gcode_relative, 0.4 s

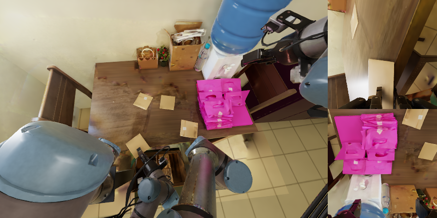R 372 -367 443, 49 -2 -87, 0 100 -2, 88. L 149 100 5, 72 48 -50, -41 -28 -87, 18. Camera 71 -7 769, 40 -7 -91, -9 -100 3

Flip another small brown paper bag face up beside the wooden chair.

T1 G91 G1 X0.0 Y0.0 Z0.0 A0.0 B0.0 C0.0 S87.6
T2 G91 G1 X2.7 Y1.7 Z19.8 A0.2 B0.2 C0.0 S0.3
